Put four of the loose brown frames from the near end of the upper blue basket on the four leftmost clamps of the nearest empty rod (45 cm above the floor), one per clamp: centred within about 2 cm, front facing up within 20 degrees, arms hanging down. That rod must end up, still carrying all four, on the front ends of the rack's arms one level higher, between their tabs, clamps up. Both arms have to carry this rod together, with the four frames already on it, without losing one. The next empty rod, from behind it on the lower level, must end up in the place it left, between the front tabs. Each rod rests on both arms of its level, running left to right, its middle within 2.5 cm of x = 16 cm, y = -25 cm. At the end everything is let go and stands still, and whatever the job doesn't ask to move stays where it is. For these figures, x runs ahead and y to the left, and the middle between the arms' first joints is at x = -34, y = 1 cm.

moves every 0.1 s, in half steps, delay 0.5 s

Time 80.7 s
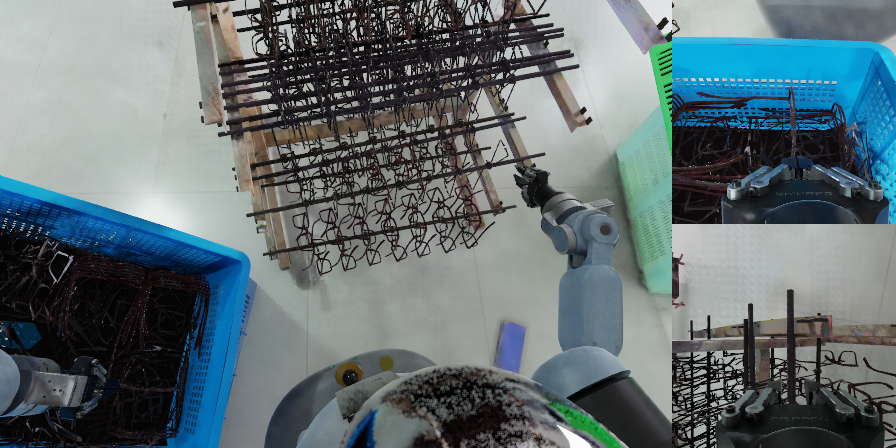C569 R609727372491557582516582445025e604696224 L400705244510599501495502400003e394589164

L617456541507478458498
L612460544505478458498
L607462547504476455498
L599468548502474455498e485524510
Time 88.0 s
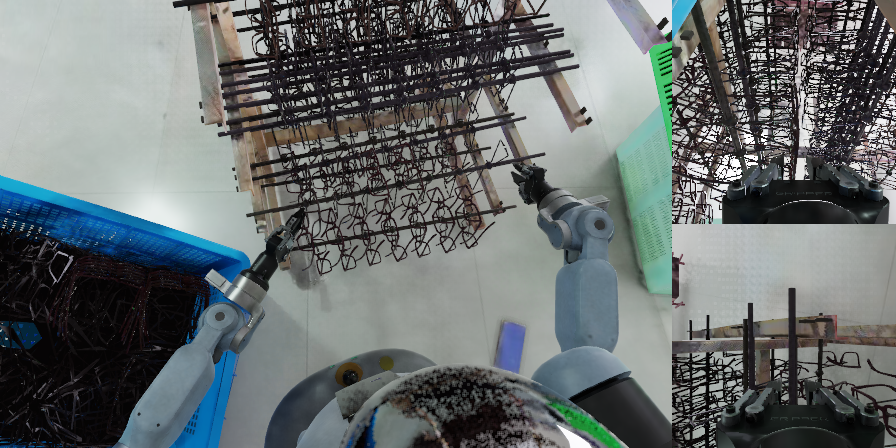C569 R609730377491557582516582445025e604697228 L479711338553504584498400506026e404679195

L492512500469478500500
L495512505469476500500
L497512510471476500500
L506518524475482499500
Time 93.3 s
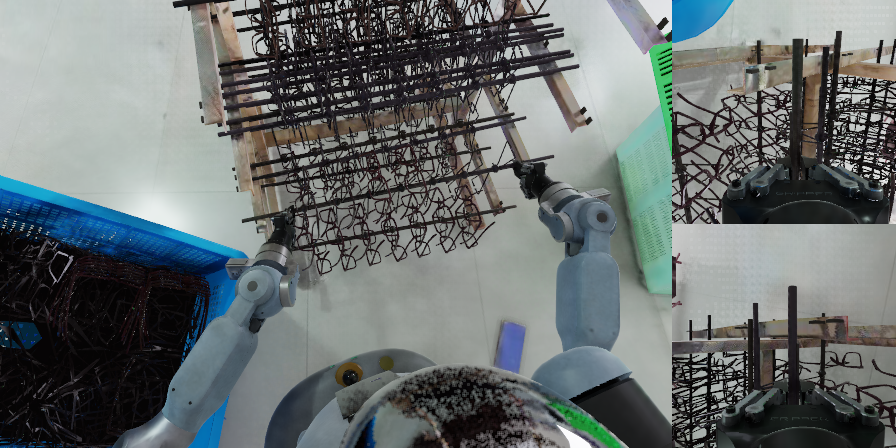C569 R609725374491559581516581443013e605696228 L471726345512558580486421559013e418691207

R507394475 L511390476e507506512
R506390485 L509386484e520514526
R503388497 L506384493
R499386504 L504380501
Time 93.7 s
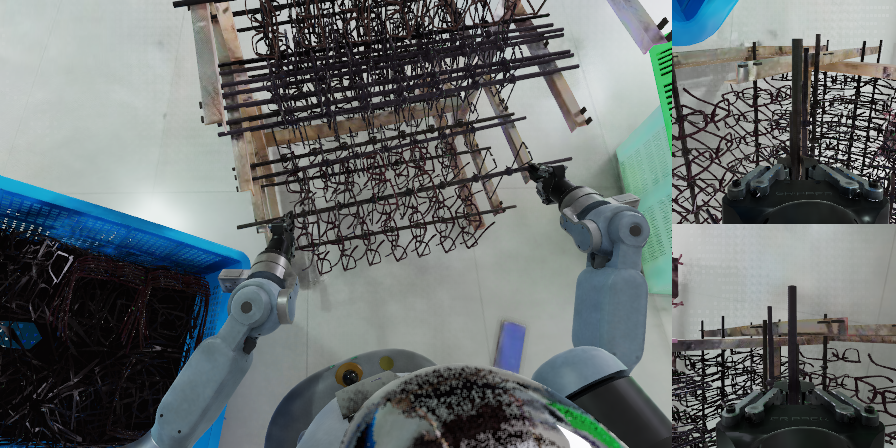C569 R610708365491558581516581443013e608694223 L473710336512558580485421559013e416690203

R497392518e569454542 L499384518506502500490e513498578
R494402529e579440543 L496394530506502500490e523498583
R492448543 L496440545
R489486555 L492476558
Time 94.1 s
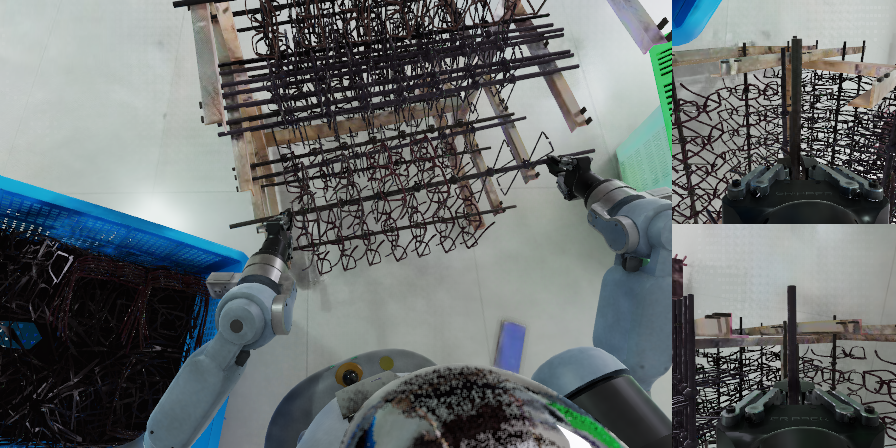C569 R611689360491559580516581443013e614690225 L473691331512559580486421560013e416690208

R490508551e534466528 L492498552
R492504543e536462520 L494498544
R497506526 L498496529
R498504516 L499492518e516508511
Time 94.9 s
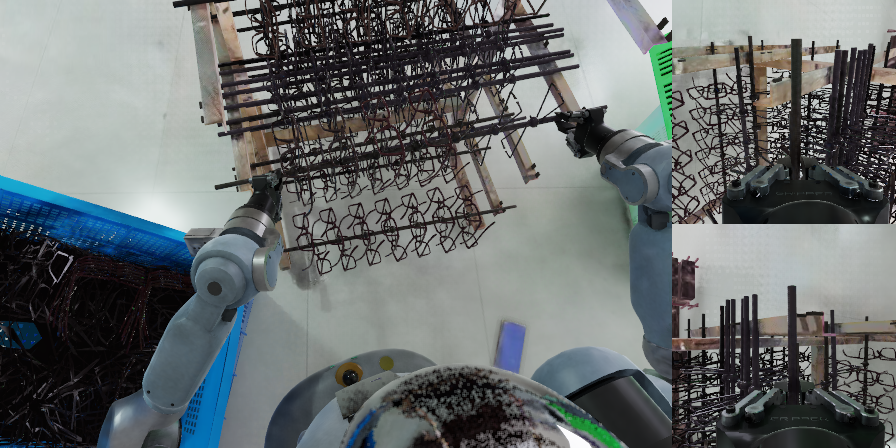C569 R607673374492557581517581444013e631677239 L470676345513558581486421559013e420688225

R503494503 L506490502
R503494503 L506490502
R501494502 L504490501
R501494502 L504492501
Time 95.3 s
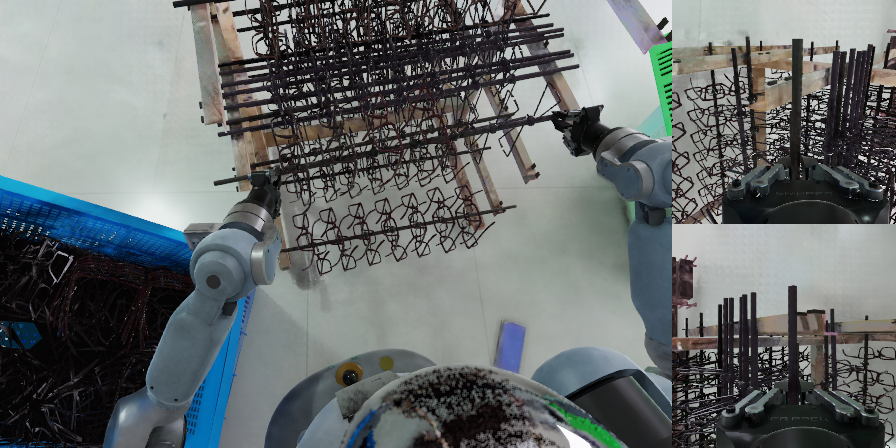C569 R607674375491558581517581444013e632676239 L469676346513557581486420559013e421689226

L502494501
L502496501
hold
hold
hold
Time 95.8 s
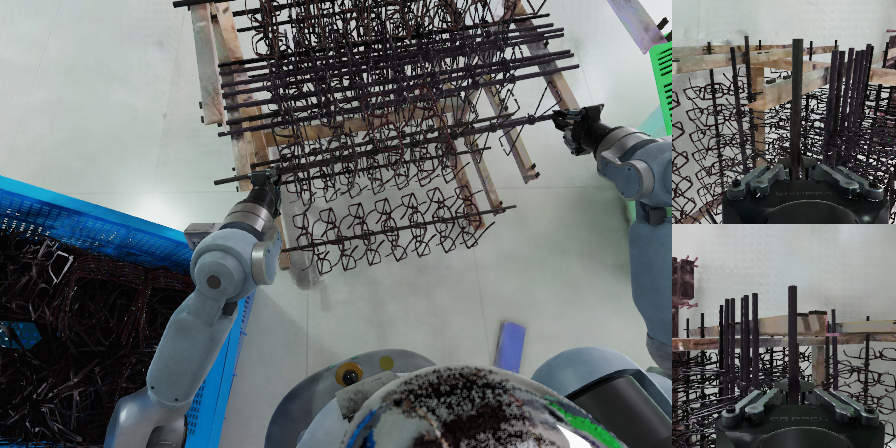C569 R607673375492557582517582445013e632675239 L470675346513557581486420558013e421689226

hold
R500510500 L501508498
R500518500 L501516498
R499522498 L501520498
R499522498 L499520498
R497520497 L499520498
R497518497 L499520498
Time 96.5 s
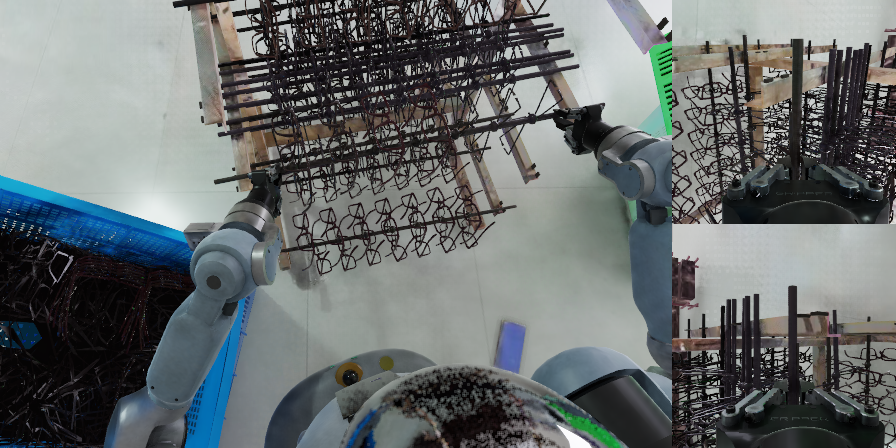C569 R607673376492556582517582445013e632676239 L470674347513556582486419557013e421689226

R497516497e505494491 L498520499
R497518497e505496491 L498520499
R497518497 L499522498e513512489
R497512497 L497516497e512510493
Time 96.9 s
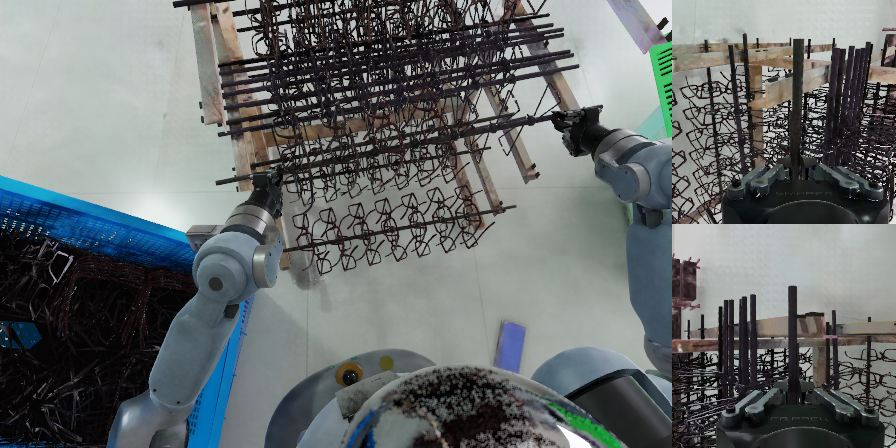C569 R608676376492556582516582445013e631676238 L470676347513556582486419557013e422690224

R497508497 L499512498
R497506497 L499508498
R496506499 L499506498
R496506499 L498506499
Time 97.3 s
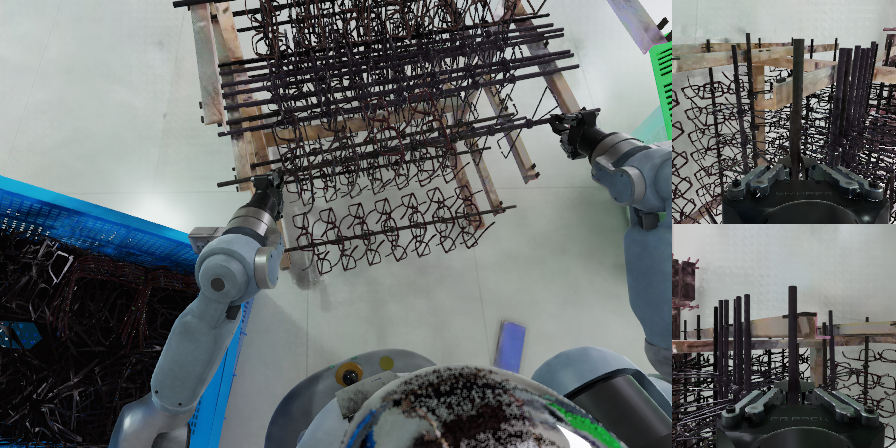C569 R608678376492556582516582445013e632676237 L470679347513556582486419557013e423691223

R497504497 L498508499
R499504498 L498506499
R499504498 L498506499
R499504498498500499514 L499504498498500501515
R499504498498500499514 L498504499498500499515
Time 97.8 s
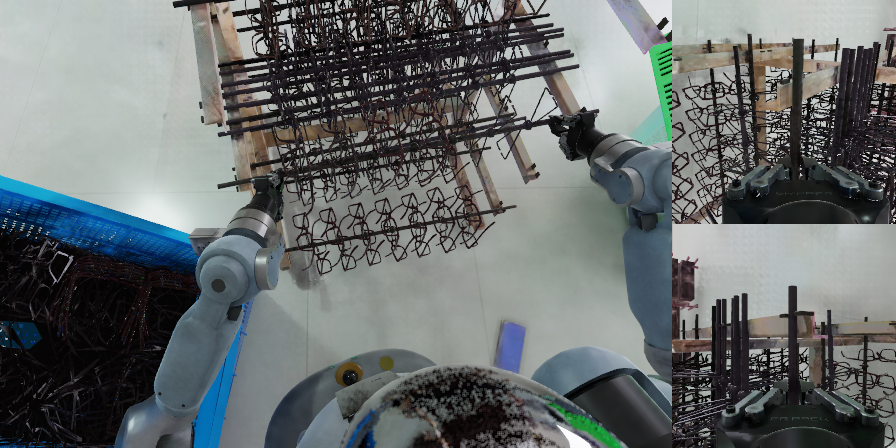C569 R608678376492556582516582445013e631676237 L470679347513556582486419557013e424692222

R501504498500500500511 L498504499500500500512
R506502500 L496500501
R507494491 L494492492
R507484483 L495484482
R507478458 L495478459
R511476439 L496474441
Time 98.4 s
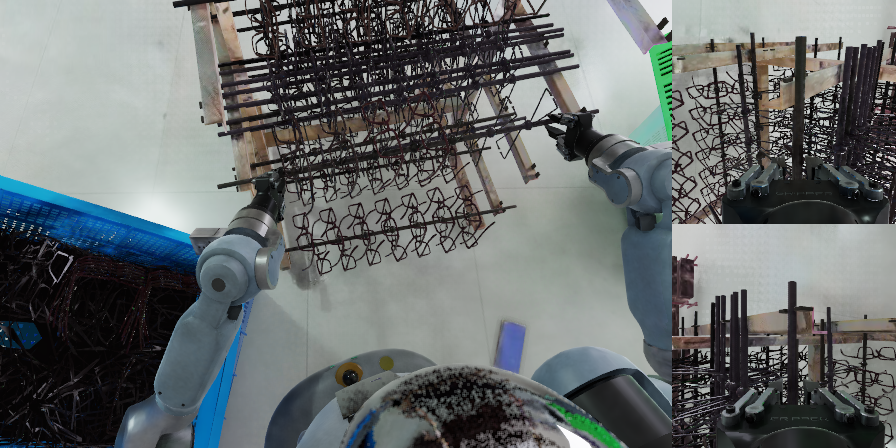C569 R607679375491557582517582445025e631676236 L471680346514557581486420558026e423692222

R512522443 L500518442
R512568456504498501500e462522415 L501560451506498502500
R506612479505498504500 L496608470504496501500e541534374
R504630501506498502500 L493628488506496502500e552530380
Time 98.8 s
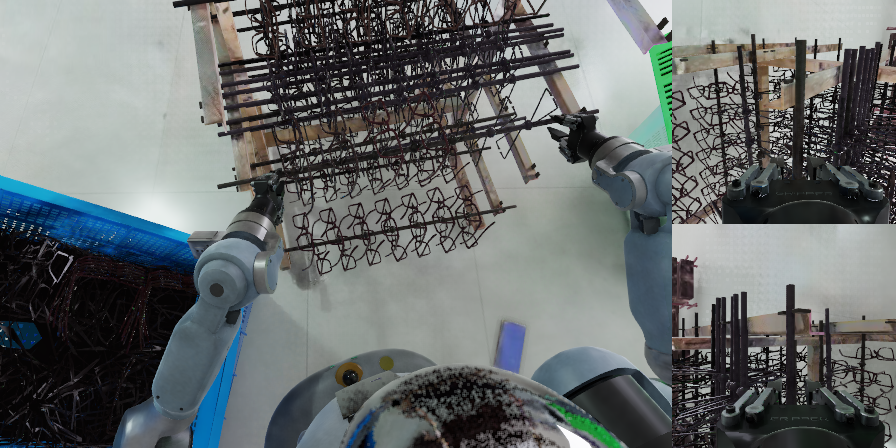C569 R608677371491557582517582445025e630677232 L470678342513557581486420558026e423692218

R495634526503496503500 L484636514504494499500
R495624546 L481634530502494501500
R488600573 L482612557
R483580591 L483596576
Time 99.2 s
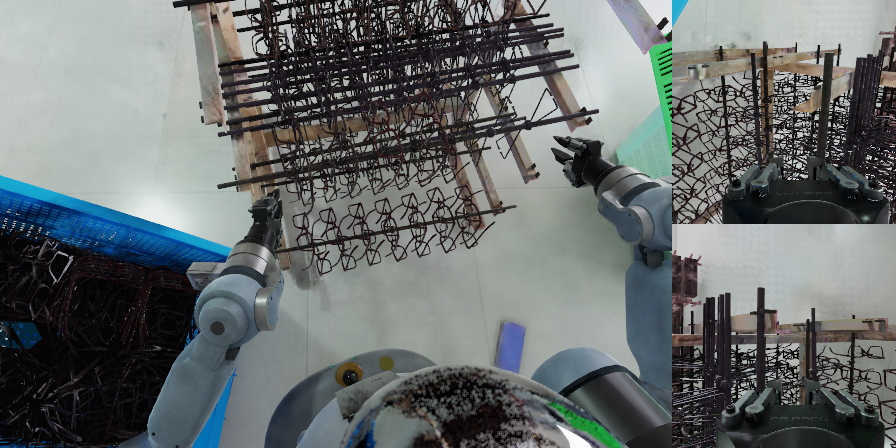C569 R610686363491553584517584449025e624681221 L470686334512553584487417554026e424694204

R483562605 L479572596
R485562608 L478566602
R486558604 L485558600
R487556598 L486556594
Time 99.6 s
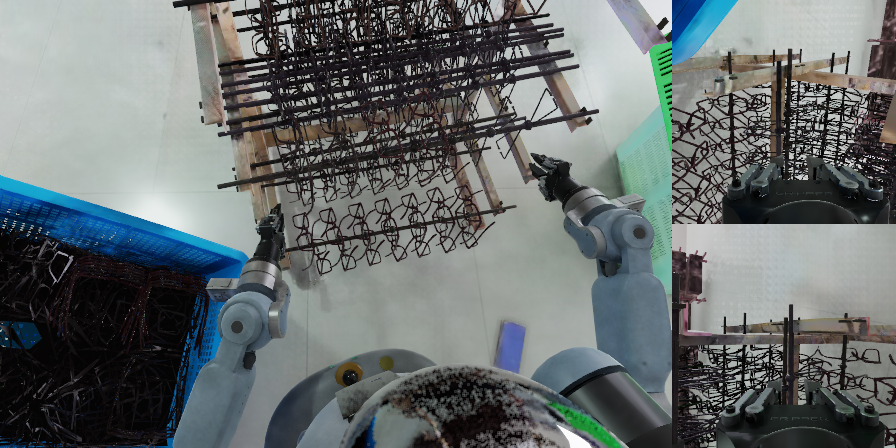C569 R608711372488552585517585450025e618686222 L467711340509550586485415550026e432698194

R492548575 L494546573
R493538554 L496536553
R499526533 L501522534e488490534
R498514520 L500512521e481488524
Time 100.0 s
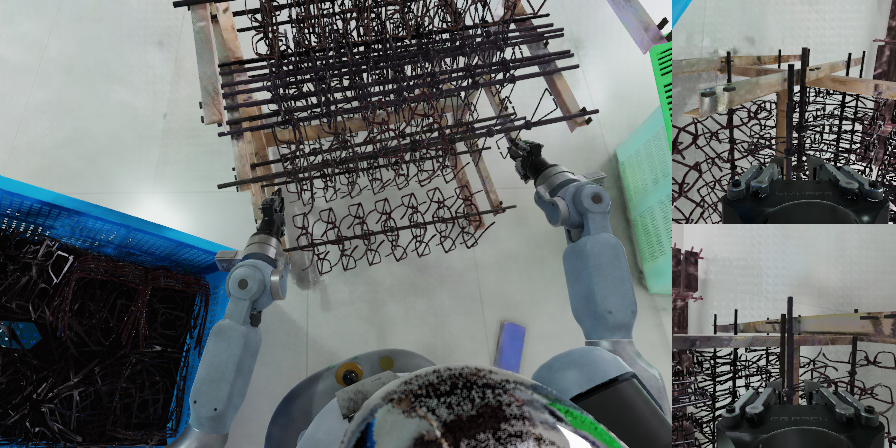C569 R604722393488551585517585451025e616689240 L463724361509550586485415550026e436700206

R501506511 L495504511
R499502504 L495502503
hold
hold
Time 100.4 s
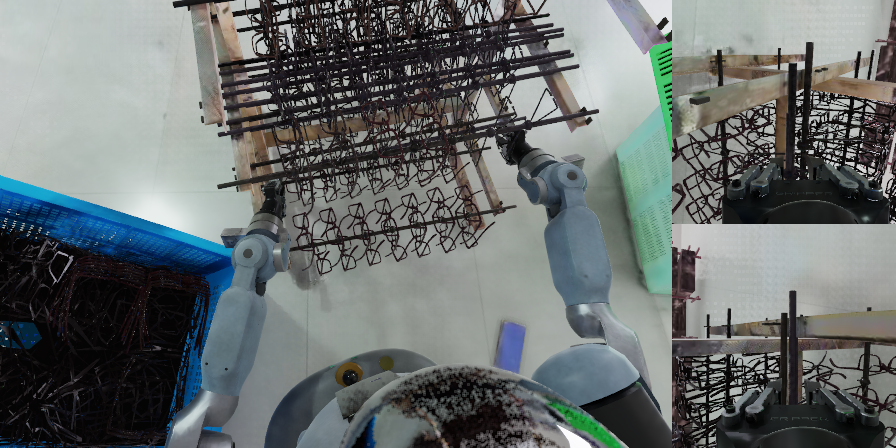C569 R603730405488552585517585451025e613691252 L464731372509550586484415551026e439700217

hold
hold
hold
hold
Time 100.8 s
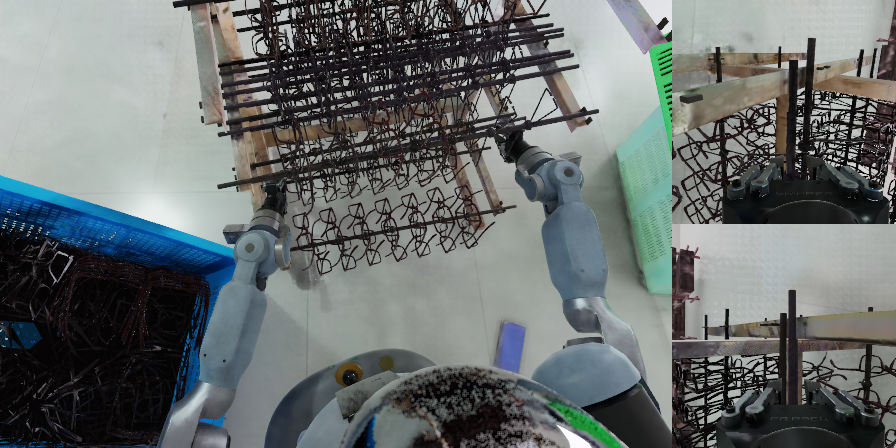C569 R603731407488552585517585450025e612691254 L463732374509550586485415551026e437699219

hold
R502508515502500501500 L503510511
R505516526 L507520521
R505522528 L510524525
R502520530 L507520527
R500514521 L503512519e486488521
R501508511 L503506511e479488515
R501504504 L499502504
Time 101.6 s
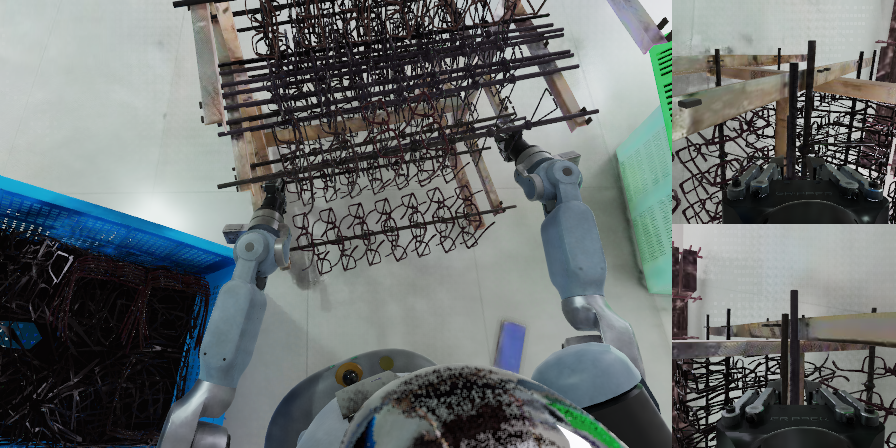C569 R603732409488551585517586451025e612691256 L463733375508550586485415551026e437699221

hold
hold
hold
R500498500500498500475 L499500502500500500474
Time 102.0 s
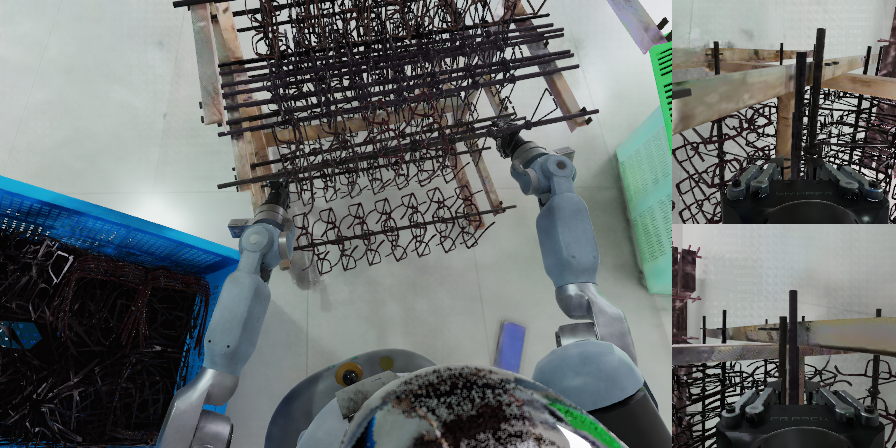C569 R603735413488551585517586451025e610690261 L464736379508550586485415551026e438698224

R500498500500498500475 L500500500502500501474
R502500501500500500486 L500500500502500501485
R502500501500500500488 L500502500500500500489
R502500501500500500488 L500502500500500500489
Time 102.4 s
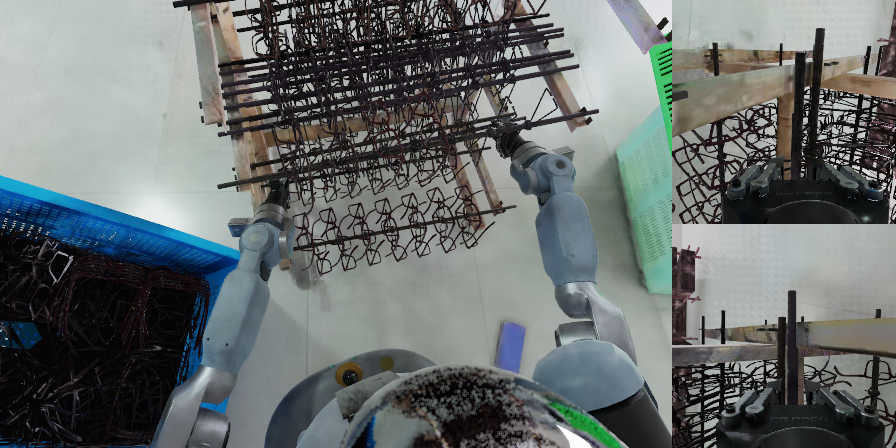C569 R603735414488551585517586451020e610690261 L464736379508550586485415551021e437697225

R502500501500500500488 L500502500500500500489
hold
hold
hold
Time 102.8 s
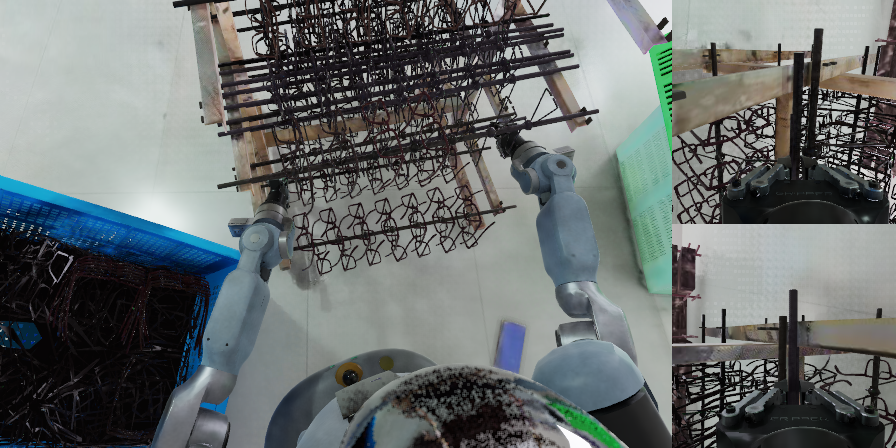C569 R603735414488551585517586451013e610690261 L464736380508549587485415550013e437697225

hold
R501496498 L499496498
R501490498 L499492496
R502478494 L502480494
R502468494 L502468494e477490500
R505462466504502501490 L502462469e467492478
R508464436 L504462447502504501490
R514478406502504501490 L509478422
R513482394 L509486409502504501490
R515486386502504501490 L511490401
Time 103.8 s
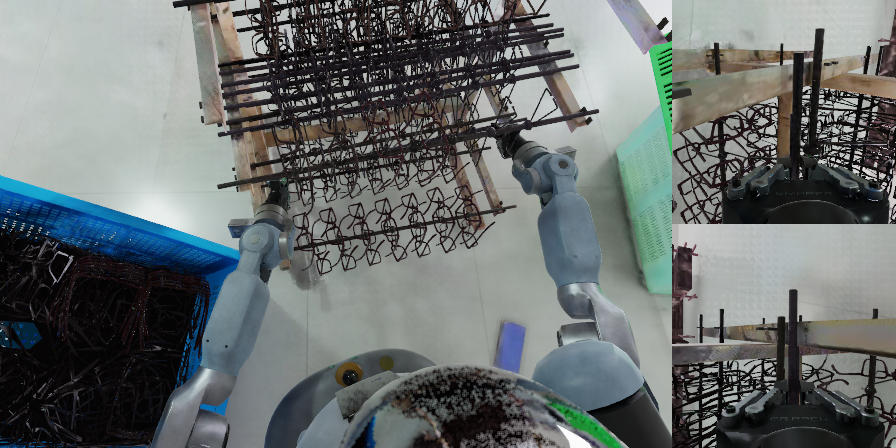C569 R603734412488552584517585450013e612690257 L465735378508551586485416551013e435697222

R515486386e491500383 L511490401502504501490
R514490421e488500416 L512494428
R511494453 L508498455
R506492477 L507496475
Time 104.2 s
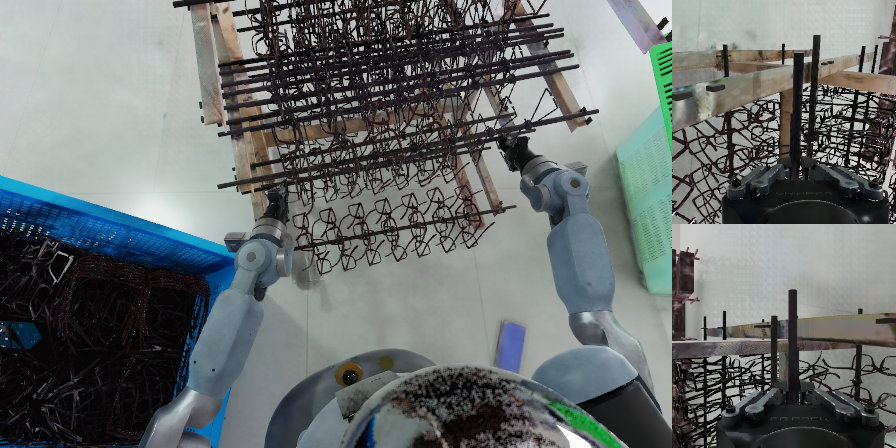C569 R605731394489552585516585450013e614691243 L466731363510551586486415552013e429696212

R504494485 L504496485
R503492497 L502494494
R502490501 L500492500
R501490502 L499490502
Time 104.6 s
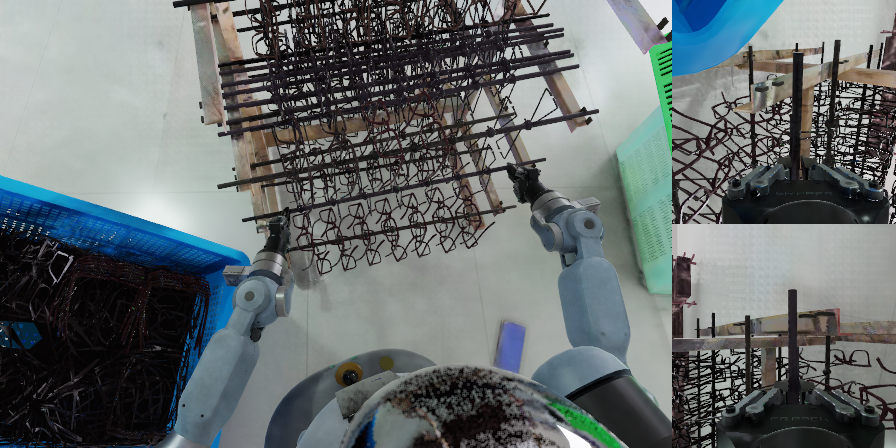C569 R608731377490552585515585450013e614690225 L468732348512551586487415552013e425696199

R501490502 L499492502
R499490502 L499492502
R501490502 L499492502
R501494502 L499496502
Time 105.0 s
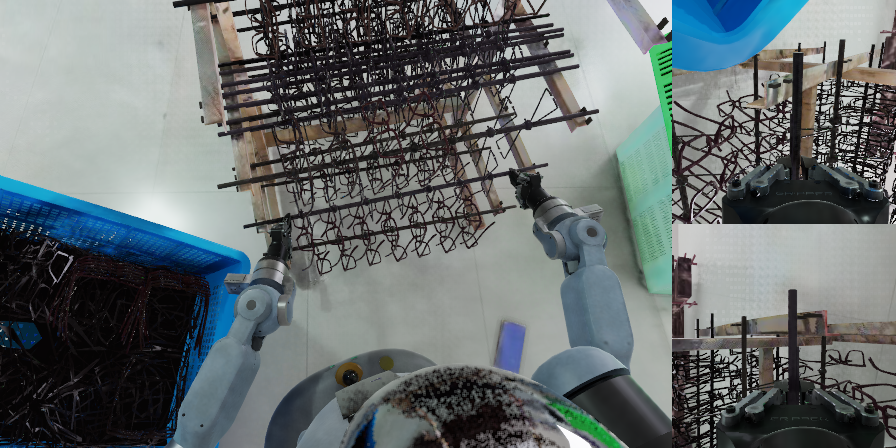C569 R608732375490552585515585450013e614690222 L469732345512551585487415552013e425696196

R499496502
hold
hold
hold
hold
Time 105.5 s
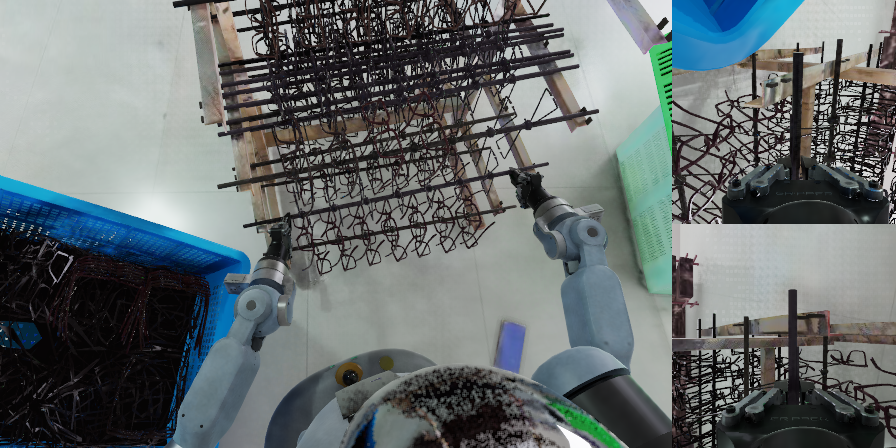C569 R608731375490551585515586450013e614690222 L469732346512550586487415551013e425696196

R500506500 L500508500
R501514498 L500516500
R501516498 L501518498
R501518498 L499518496
R500516500 L499516498
R500514500 L499516498
R500514500 L499514498
R500514500 L499516498
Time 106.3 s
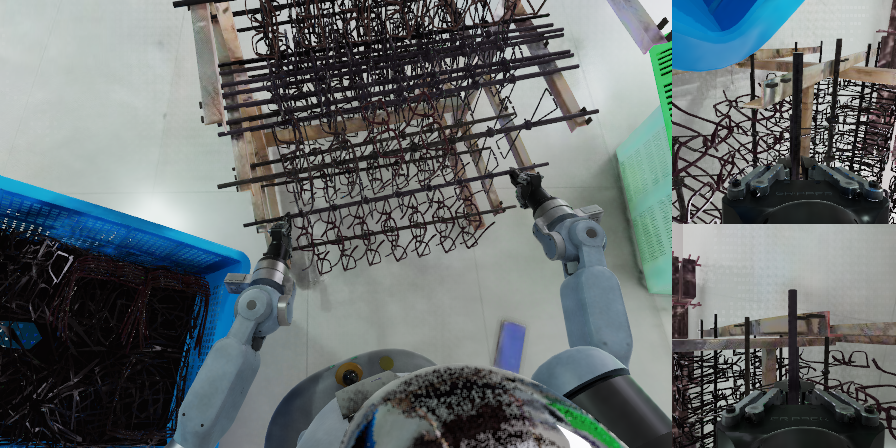C569 R608732375490551586515586451013e613690222 L469733346512549586487415551013e425696196

R502514501 L501516498
R502510501 L501510498
R500506500 L499508498
R501504498 L499508498
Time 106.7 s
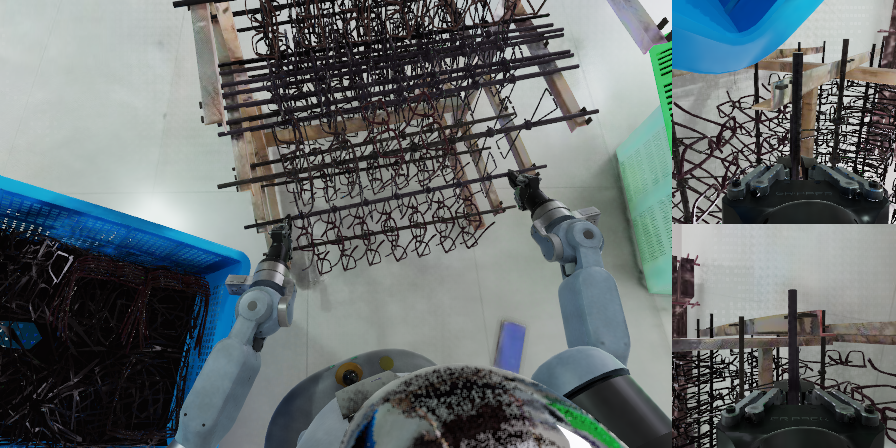C569 R608734375490551586515586451013e613690222 L468735346512549586488415551013e426696196

R501504498 L499506498
R501506498 L499506498
R501506498 L499506498
R501504498 L499506498
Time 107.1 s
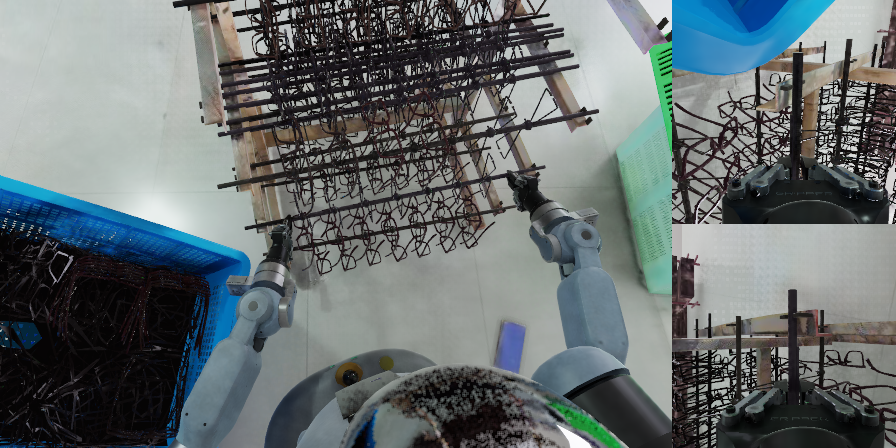C569 R608735375490551586515586451013e613691222 L469736346512549586487415550013e426696196

L499506498
L501506498
L501506498
R500502500501502498522 L499504498500500500523
R500502500501502498522 L499504498500500500523
R496502499499500502517 L501502498500500500518
R494500498499498502505 L504492501501500498505
R499492487 L503486488
R503484476 L500480477
R506466450 L497468451
R507454431 L497454431
R507454438 L497454435
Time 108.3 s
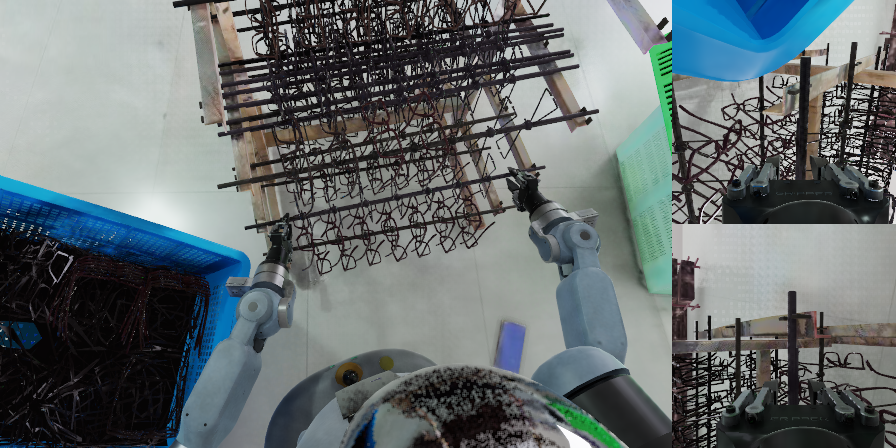C569 R608736375490551586515586451033e613690221 L468737345511550586487415551034e426696194

R505462452 L502462449
R503474468 L501474467
R502484478 L502484480
R499492489 L501492490
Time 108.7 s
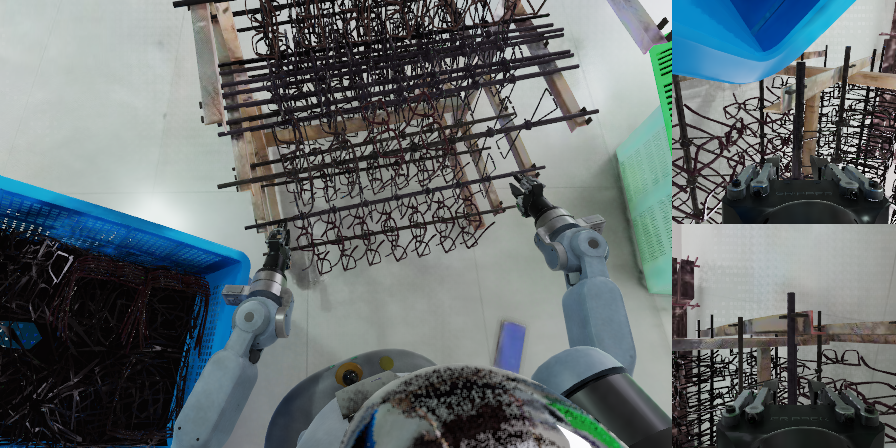C569 R610730366490551586515586451033e613688214 L467732336511550586487415551034e423693189

R499498496 L501496496
hold
hold
hold
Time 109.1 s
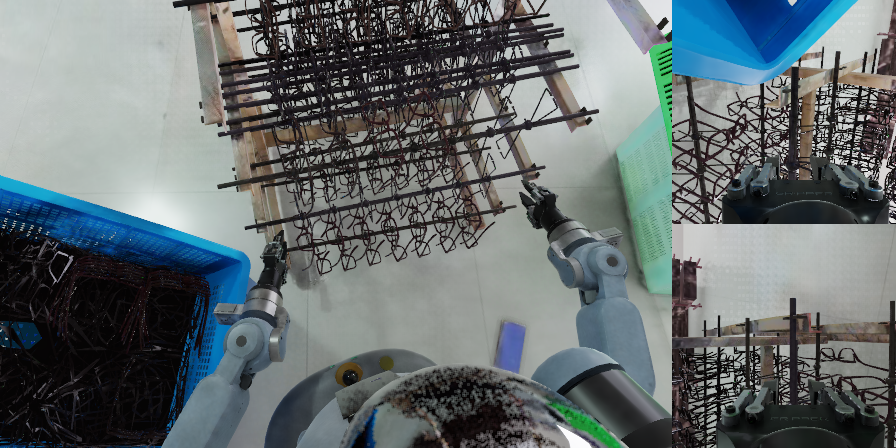C569 R610724359490551586515586451033e613685206 L466726329512550586487415551034e419690181

hold
hold
hold
hold
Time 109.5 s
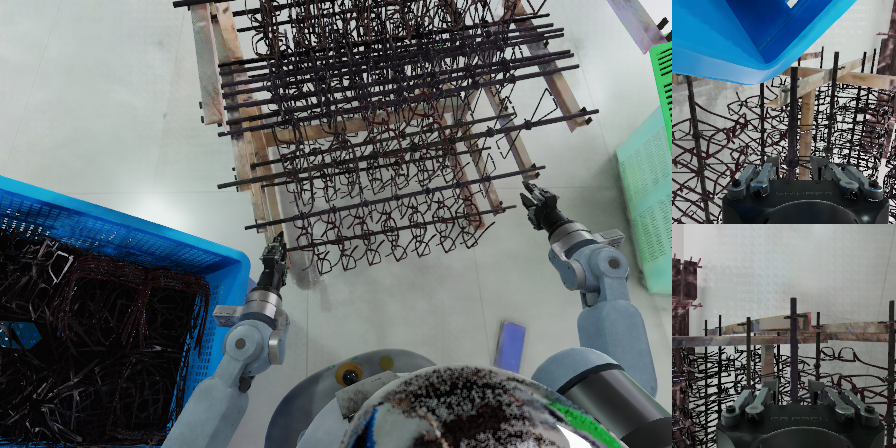C569 R610724358490551586515586451033e613684205 L466726328512550586487415551034e419689181

hold
hold
hold
hold
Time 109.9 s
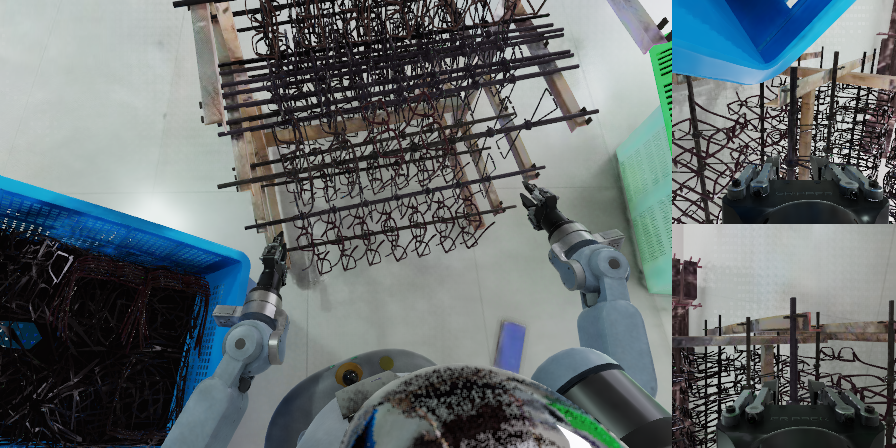C569 R610724358490551586515586451033e613684205 L466726328512550586487415551034e419689181

hold
hold
hold
hold
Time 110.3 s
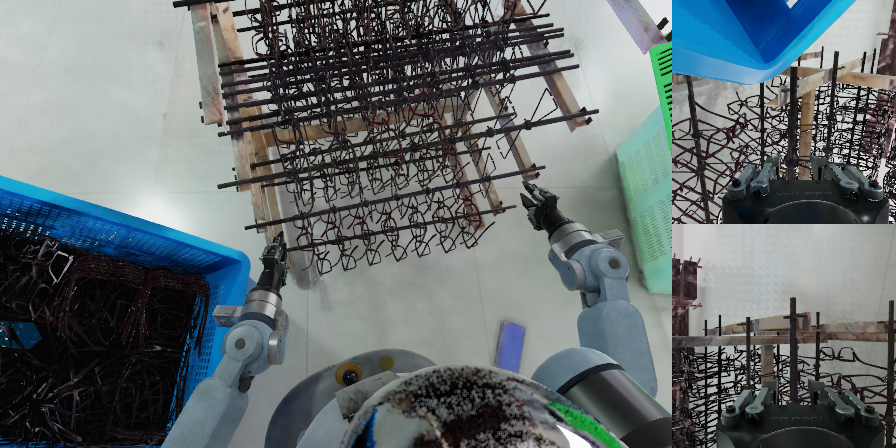C569 R610724358490551586515586451033e613684205 L466726328512550586487415551034e419689181

done
